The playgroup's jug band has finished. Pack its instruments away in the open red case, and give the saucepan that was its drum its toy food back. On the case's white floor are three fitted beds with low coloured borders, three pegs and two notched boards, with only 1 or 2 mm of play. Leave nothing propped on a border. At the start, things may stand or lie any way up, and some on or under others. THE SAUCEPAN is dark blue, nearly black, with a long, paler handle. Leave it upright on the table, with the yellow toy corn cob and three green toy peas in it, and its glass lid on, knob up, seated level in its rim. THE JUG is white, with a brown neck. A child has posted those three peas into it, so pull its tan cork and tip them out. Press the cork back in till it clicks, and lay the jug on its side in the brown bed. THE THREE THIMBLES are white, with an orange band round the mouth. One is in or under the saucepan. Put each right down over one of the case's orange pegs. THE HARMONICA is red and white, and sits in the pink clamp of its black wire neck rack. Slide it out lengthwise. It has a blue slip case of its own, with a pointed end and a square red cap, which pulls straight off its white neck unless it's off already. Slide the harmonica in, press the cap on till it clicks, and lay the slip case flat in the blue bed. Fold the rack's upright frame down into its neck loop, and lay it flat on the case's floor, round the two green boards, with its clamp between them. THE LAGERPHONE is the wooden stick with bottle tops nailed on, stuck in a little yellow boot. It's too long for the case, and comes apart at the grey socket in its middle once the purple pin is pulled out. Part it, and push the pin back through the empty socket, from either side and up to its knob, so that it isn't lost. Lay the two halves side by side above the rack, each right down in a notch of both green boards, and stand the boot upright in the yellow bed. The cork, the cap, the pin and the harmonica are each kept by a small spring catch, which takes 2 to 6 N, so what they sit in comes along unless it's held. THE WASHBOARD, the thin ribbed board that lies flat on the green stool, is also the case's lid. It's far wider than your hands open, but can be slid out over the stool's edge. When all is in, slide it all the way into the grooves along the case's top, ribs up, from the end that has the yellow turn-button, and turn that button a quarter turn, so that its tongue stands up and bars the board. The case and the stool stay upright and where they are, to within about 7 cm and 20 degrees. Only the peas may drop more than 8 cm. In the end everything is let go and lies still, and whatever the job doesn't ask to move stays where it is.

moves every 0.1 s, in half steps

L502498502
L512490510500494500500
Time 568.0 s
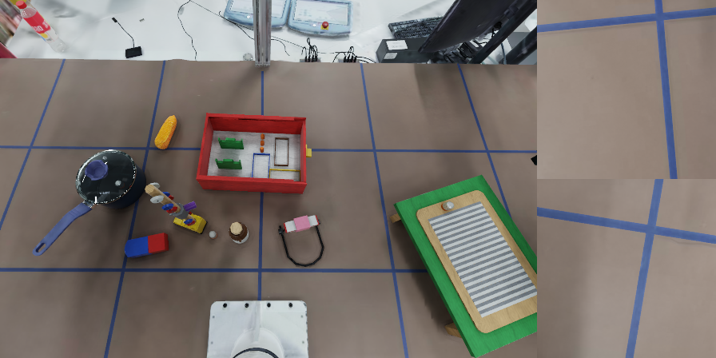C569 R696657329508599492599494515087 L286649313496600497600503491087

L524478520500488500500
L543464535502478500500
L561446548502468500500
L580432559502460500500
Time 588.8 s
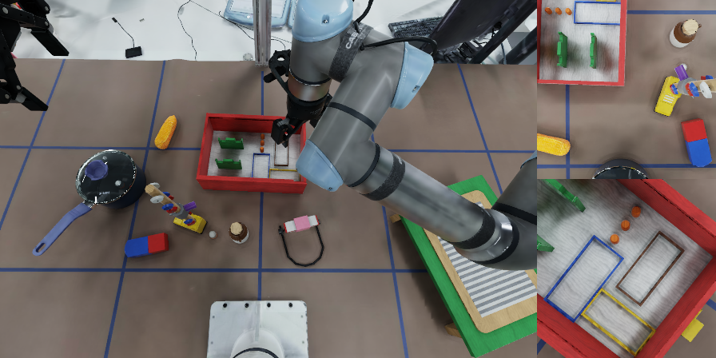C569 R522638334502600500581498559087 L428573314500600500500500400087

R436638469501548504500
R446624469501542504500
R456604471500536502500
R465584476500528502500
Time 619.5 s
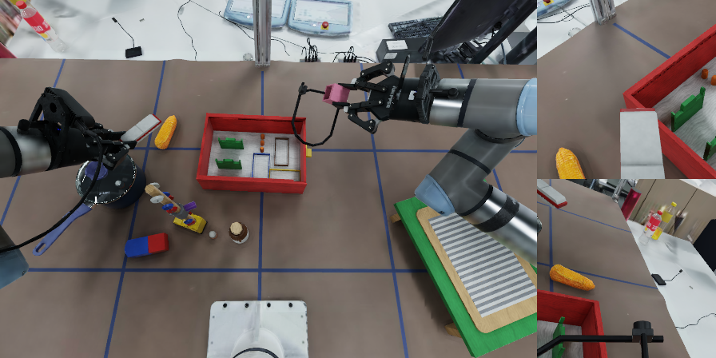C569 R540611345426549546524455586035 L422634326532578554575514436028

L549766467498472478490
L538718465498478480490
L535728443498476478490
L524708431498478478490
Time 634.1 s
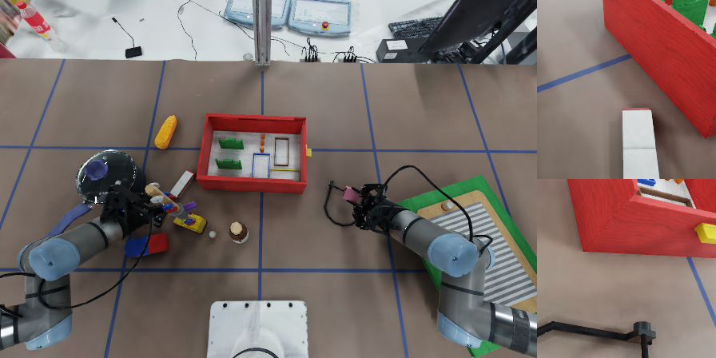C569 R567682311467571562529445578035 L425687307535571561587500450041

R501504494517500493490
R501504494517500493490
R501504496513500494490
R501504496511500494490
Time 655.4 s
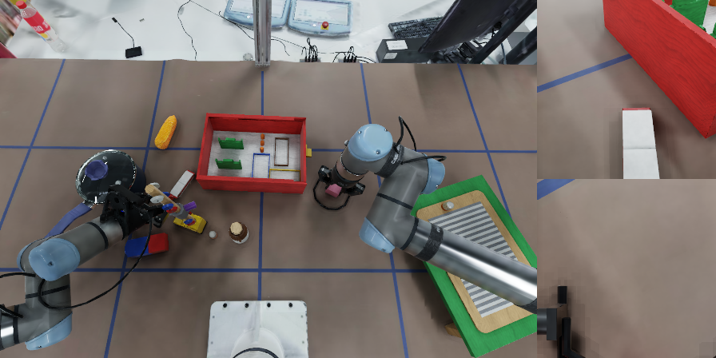C569 R557693319501600502588500452041 L425687307535571561587500450041

R500456498
R500452502
R502460502
R500472502
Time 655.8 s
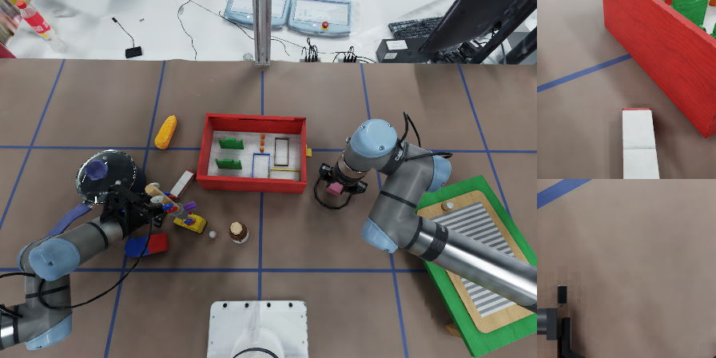C569 R557688318501600501588500453041 L425687307535571561587500450041

R502484502
R500490502
R502494502
R501496504
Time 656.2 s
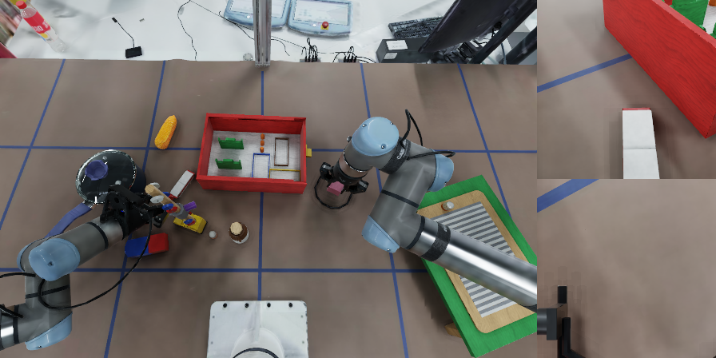C569 R557686318501600501588500453041 L425687307535571561587500450041

R501498504
hold
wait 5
R499496504498498498490
R499484516493494495490
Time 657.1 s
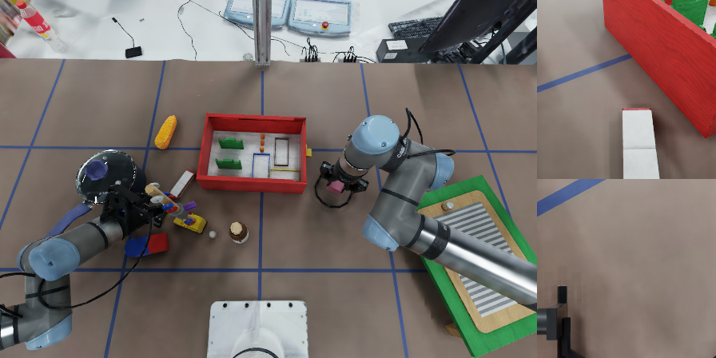C569 R557686319501600501588499453041 L425687307535571561587500450041

R496464535484492491490
R491436554473488486490
R486406568465488486490
R479378575459488487490
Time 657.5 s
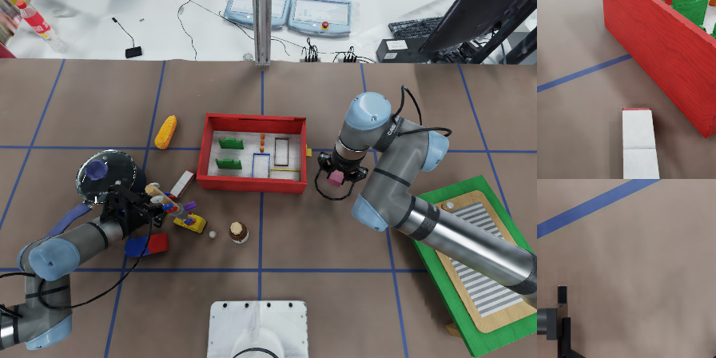C569 R556680324506599492590491457041 L425687307535571561587500450041

R474360572458490491490
R472358562463494496490
R476380547469496499490
R483414529480498500490
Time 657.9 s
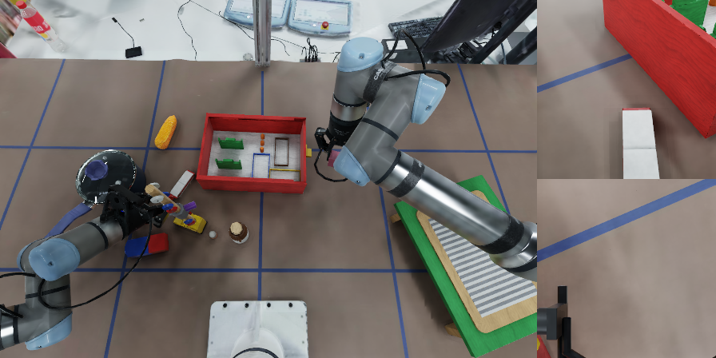C569 R553664332510597477591482463041 L425687307535571561587500450041

R489448518488500500490
R494472509
R497486505
R498494502
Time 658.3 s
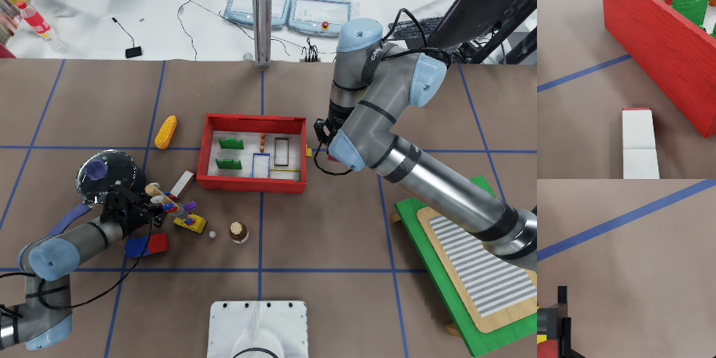C569 R552660334510596473591480463041 L425687307535571561587500450041

hold
hold
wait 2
R481504507502496502490
R429516525509488503490
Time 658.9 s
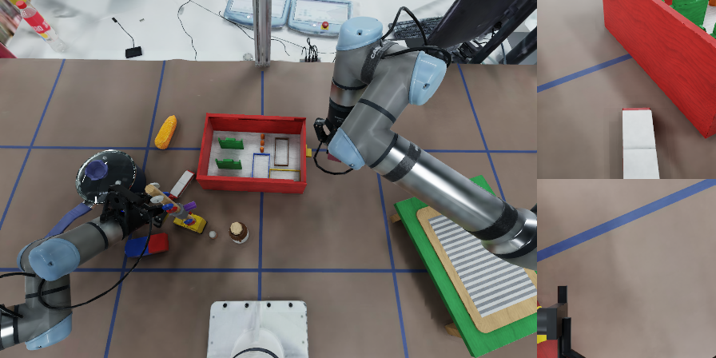C569 R551659334510596473591481464041 L425687307535571561587500450041

R348532549515474505490
R257544564524462510490
R284538555522466508490
R227536551526462512490
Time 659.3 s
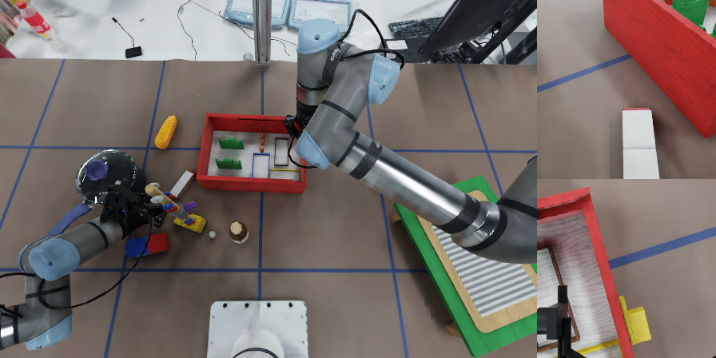C569 R530663341510598482595486474041 L425687307535571561587500450041

R291524533520472509490
R241518526525468514490
R212508515527466515490
R264504508521472515490
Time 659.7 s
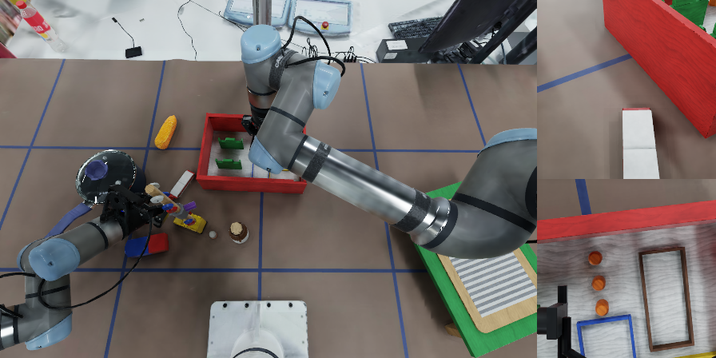C569 R500666346506600493599492486041 L425687307535571561587500450041

R264496497521472515490
R311492491517478513490
R366494489512486510490
R413496489507490507490
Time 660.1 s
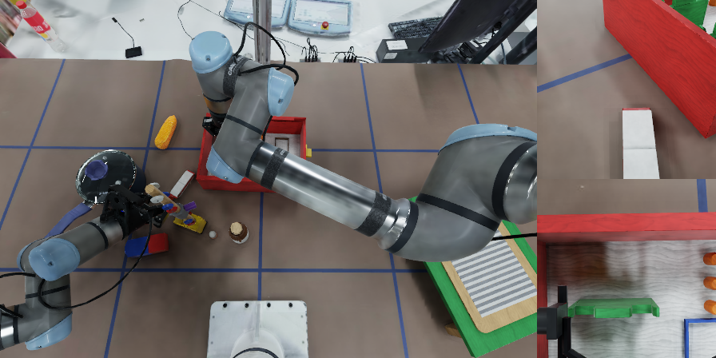C569 R478665346502600500600498494041 L425687307535571561587500450041

R452498492505496503490
R475500494
R487502494
R491502495
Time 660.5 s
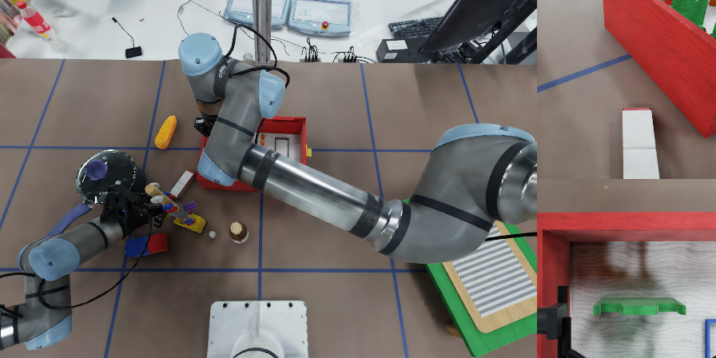C569 R473665345501600502600500496041 L425687307535571561587500450041

R495502495
R497502496
hold
hold
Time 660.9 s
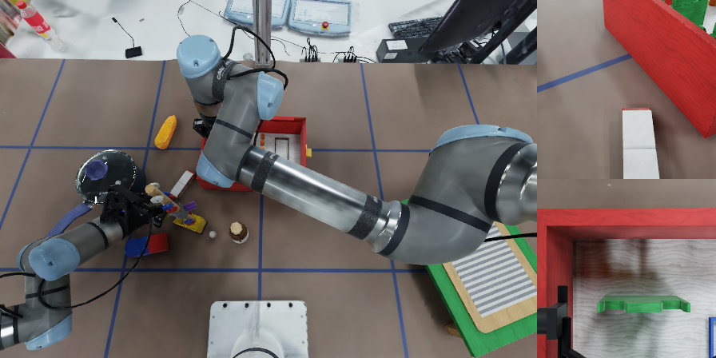C569 R472665345500600502600500496041 L425687307535571561587500450041

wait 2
R502512500
R502524500
R502536500
R504546499
R506544499
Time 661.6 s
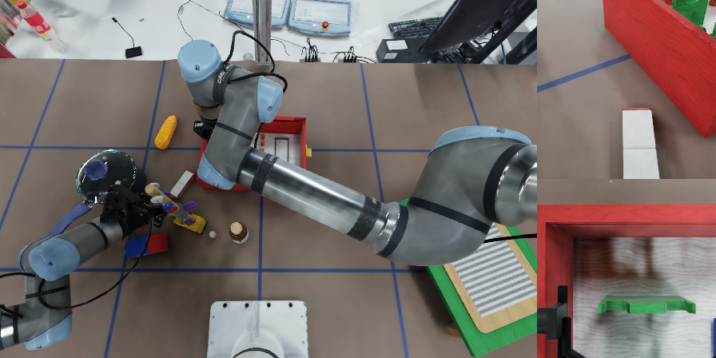C569 R472668345500600502600500496041 L425687307535571561587500450041

R506546499
R506546501
R506548501
R504544501
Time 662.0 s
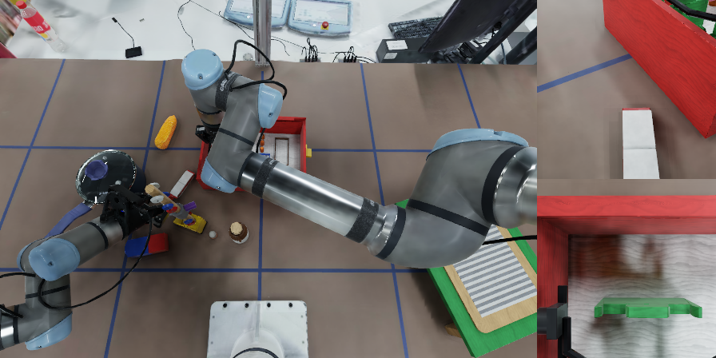C569 R472673345500600502600500496041 L425687307535571561587500450041

R504542501
R504538499
R504534499
R502530500
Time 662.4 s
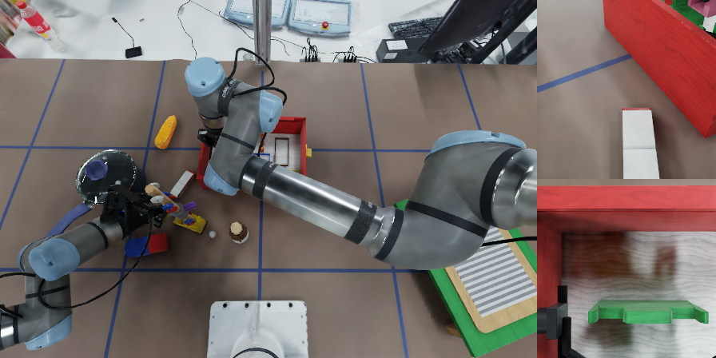C569 R472677345500600502600500496041 L425687307535571561587500450041

R502530500
R502530500
R502528500
R500528500
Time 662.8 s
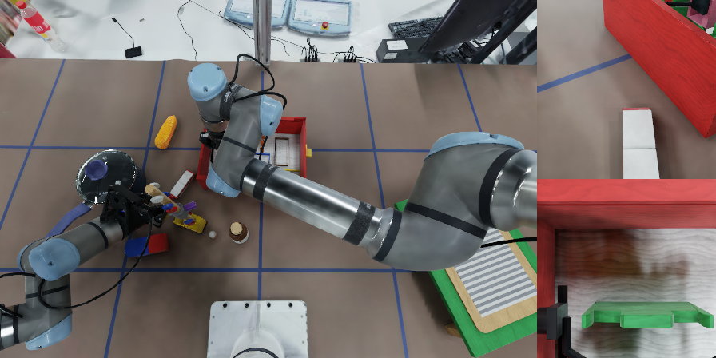C569 R473681345500600502600500496041 L425687307535571561587500450041

R500526500
R498526500
R498526500
R498520500
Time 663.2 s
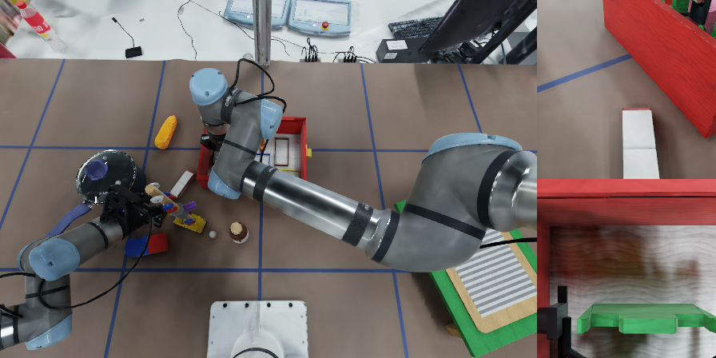C569 R473684345500600502600500496041 L425687307535571561587500450041

R500520500
R500518502
R500518502
R500516500
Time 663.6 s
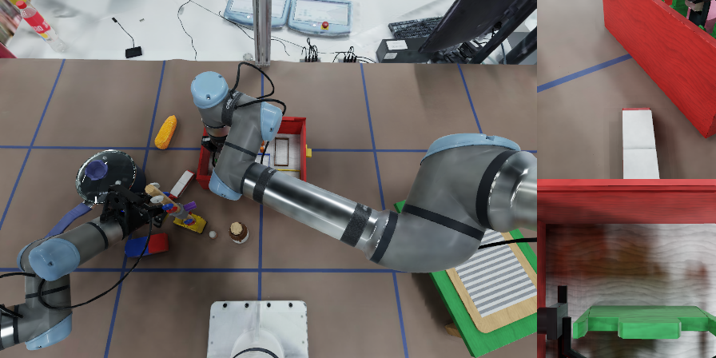C569 R473686345500600502600500496041 L425687307535571561587500450041

R498516500
R498514500
R498514500
R500512500
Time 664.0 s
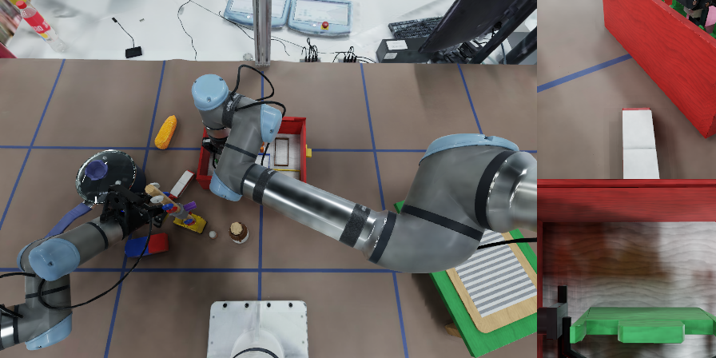C569 R473688345500600502600500496041 L425687307535571561587500450041

R500512500
R500510500
R500510500
R498508500
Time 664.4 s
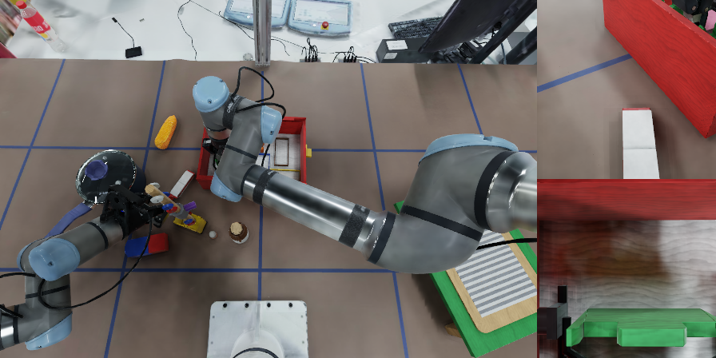C569 R473690345500600502600500496041 L425687307535571561587500450041

R498508500
R498508500
R500508500
R500508500
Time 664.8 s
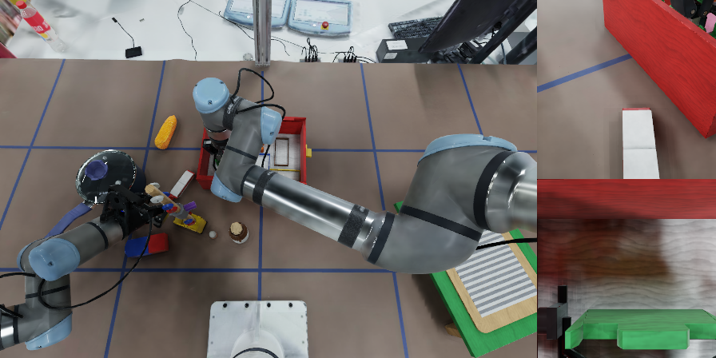C569 R473690345500600502600500496041 L425687307535571561587500450041

R500508500
R500508500
R498508500
R498508500
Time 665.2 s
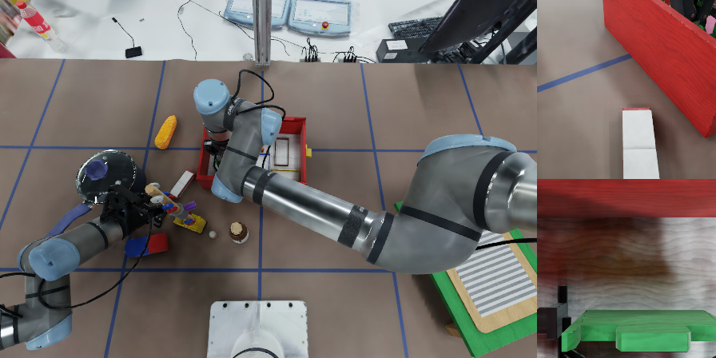C569 R473691345500600502600500496041 L425687307535571561587500450041

R498506500
hold
hold
hold
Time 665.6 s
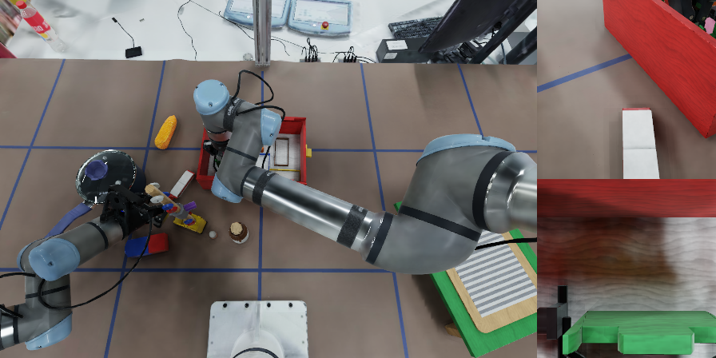C569 R472692345500600502600500496041 L425687307535571561587500450041

hold
R502500500500500500514
R502500500500500500509
R502500500500500500509
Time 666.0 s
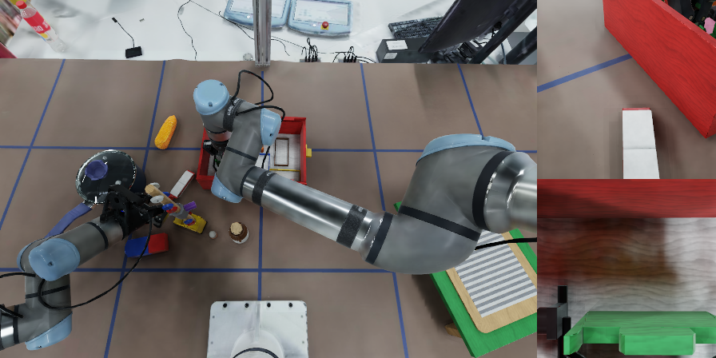C569 R472692345500600502600500496041 L425687307535571561587500450041

R502500500500500500509
R502488500500500500509
R504476501
R504466501
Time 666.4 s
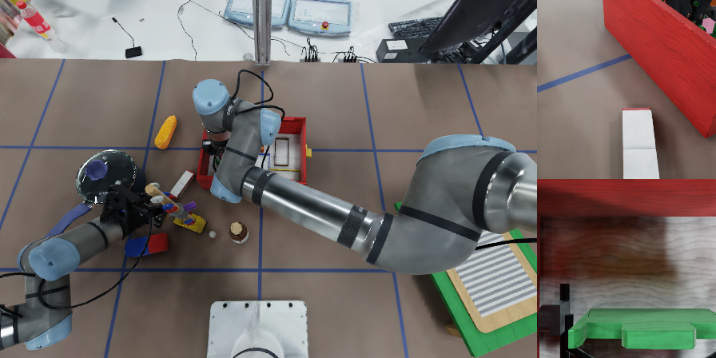C569 R472691344500600502600500496049 L425687307535571561587500450041

R504458501
R505464505
R505462505
R505460505
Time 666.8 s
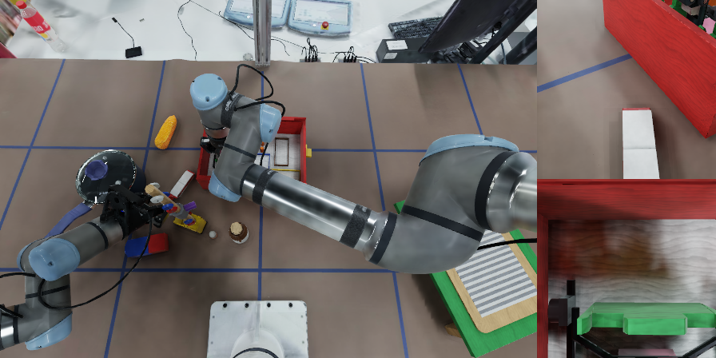C569 R472686344500600502600500496049 L425687307535571561587500450041

R503456506
R503452506
R503460506
R505472505
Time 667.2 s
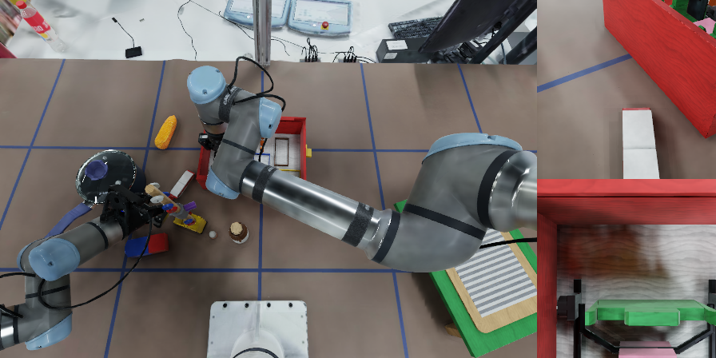C569 R472681344500600502600500496049 L425687307535571561587500450041

R505482505
R505490505
R505494505
R505496505
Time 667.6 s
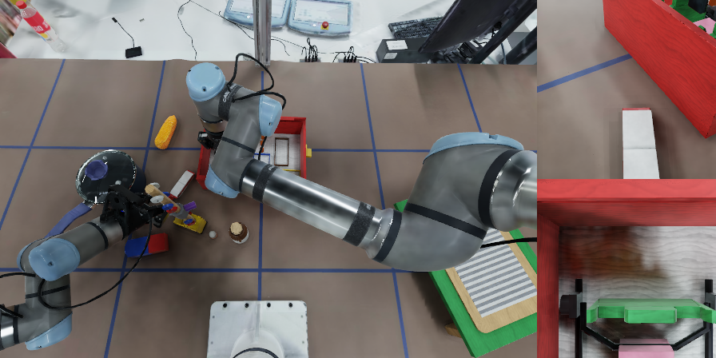C569 R472680344500600502600500496049 L425687307535571561587500450041

R503498506
R503500504
hold
hold
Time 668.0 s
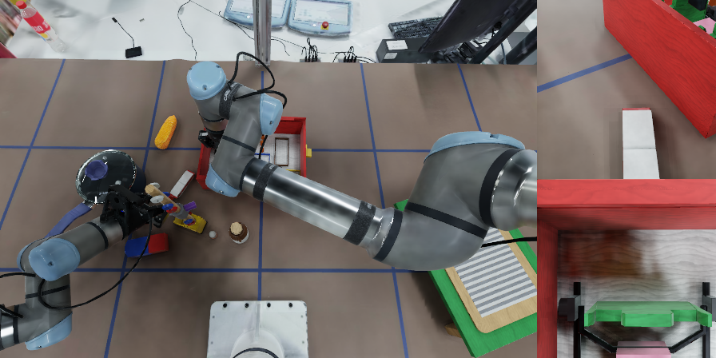C569 R473679345500600502600500496049 L425687307535571561587500450041

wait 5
R498498500501496504500
R492496501500486514500
R488490500501472528500
R486476499504456544500
R487458494506440558500
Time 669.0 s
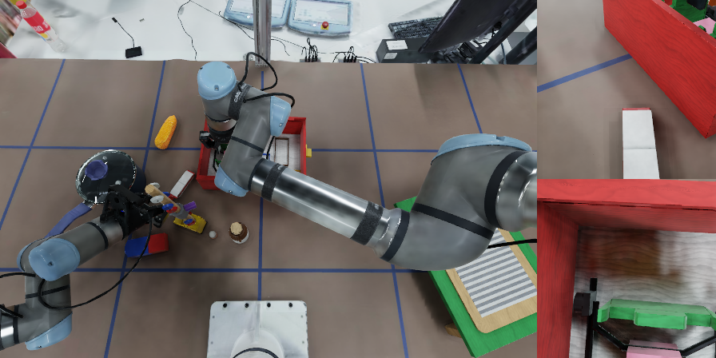C569 R471679345490599502599510506049 L425687307535571561587500450041

R495438483512426569500
R508416466518414576500
R523396449524408577500
R539384434529408574500
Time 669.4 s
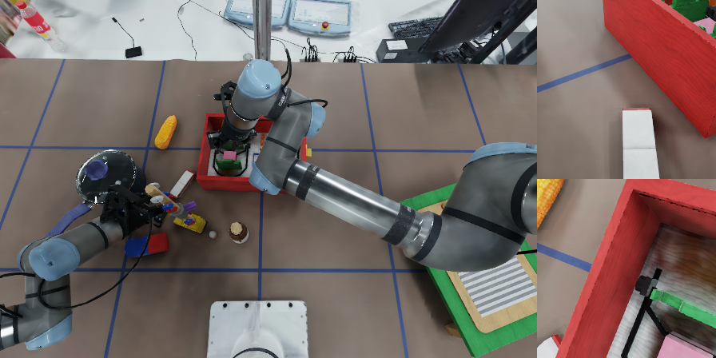C569 R471670342460592499584537539049 L425687307535571561587500450041

R552382426530414568500
R556392427531426558500
R548414441524442544500
R535442459517462529500
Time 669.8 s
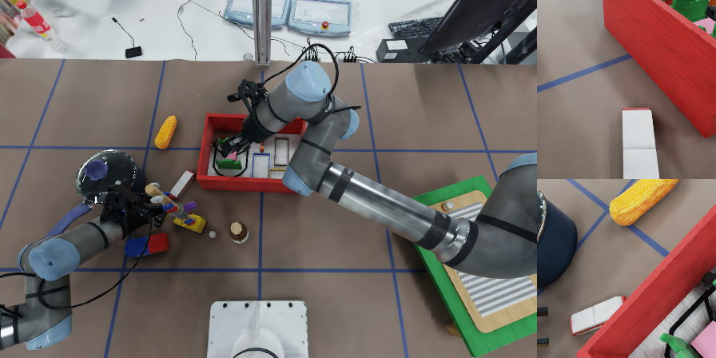C569 R477658333440579493556549567049 L425687307535571561587500450041

R522464476511478516500
R512482488506488509500
R505490495503496504500
R502494498
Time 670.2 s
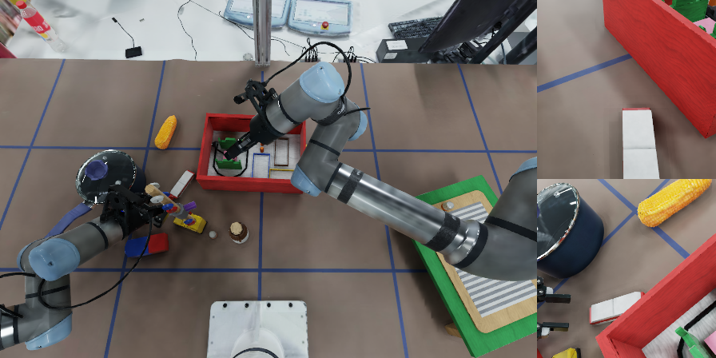C569 R479655331436576491549549572049 L425687307535571561587500450041

hold
hold
hold
hold
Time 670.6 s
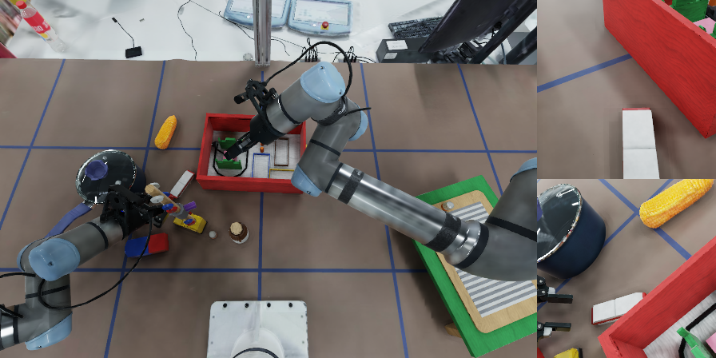C569 R479654331436576491549549572049 L425687307535571561587500450041

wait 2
R498500498500498502500
R488496492503490508500
R476492482509480515500
R464484468516468523500
R451478454522458533500
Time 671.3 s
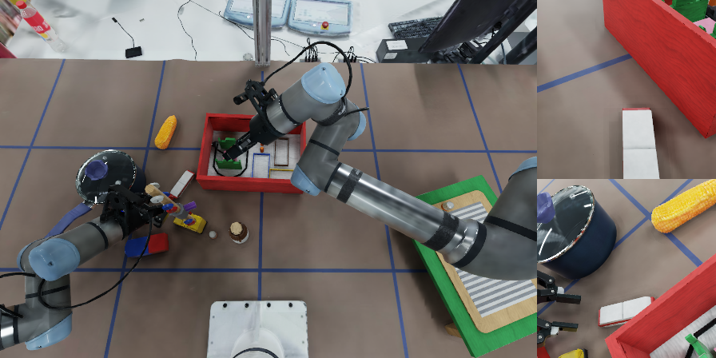C569 R477653330433573490542549577049 L425687307535571561587500450041

R444472437529448539500
R444468423535440547500
R447466410540434554500
R456464400543430557500
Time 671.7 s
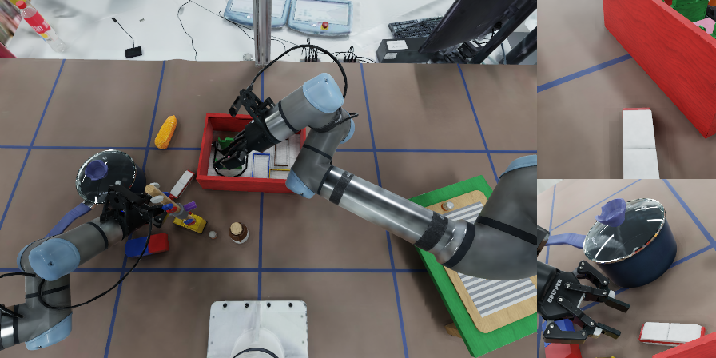C569 R471650322424562482514543589049 L425687307535571561587500450041

R465464395545430561500
R479466392547430561500
R489470394547434559500
R498476399544440555500
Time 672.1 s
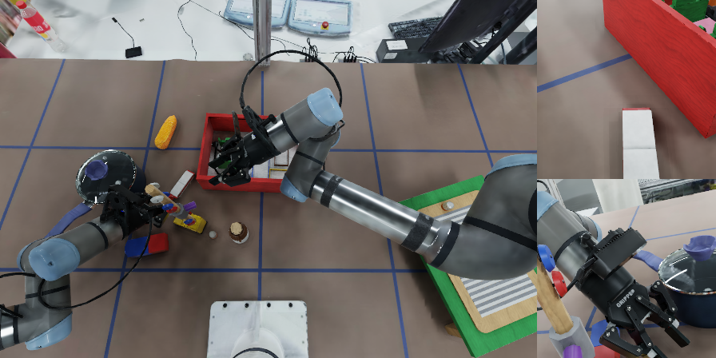C569 R468646310417547470479524595049 L425687307535571561587500450041

R506482410539448550500
R509486423532458541500
R508490442524470532500
R505494460516480520500
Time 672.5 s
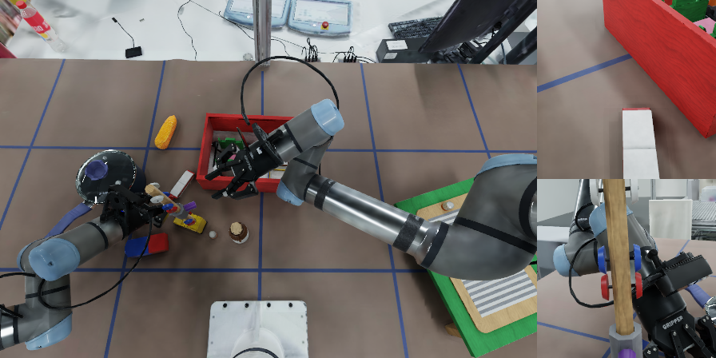C569 R469644301416537460459505591049 L425687307535571561587500450041

R502496475508488513500
R499498484505494507500
R498500488
R497500492
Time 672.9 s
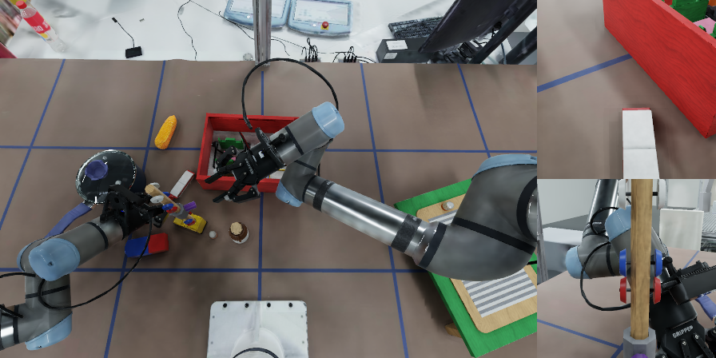C569 R469643299416534458456500590049 L425687307535571561587500450041

R497500494
R497500496
hold
hold
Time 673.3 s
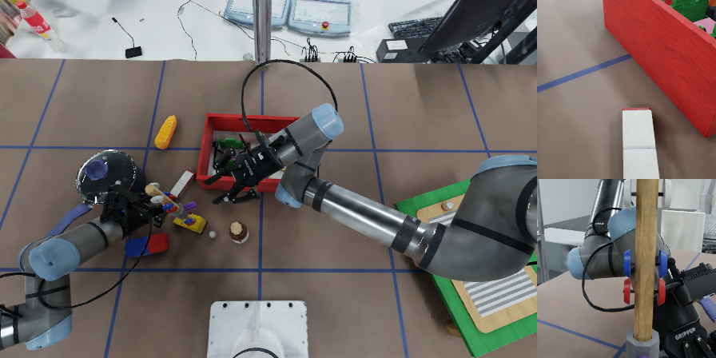C569 R469643298416534458455500589049 L425687307535571561587500450041

hold
hold
R493492497498500498512
R487482494500500498512
R480474489500500498512
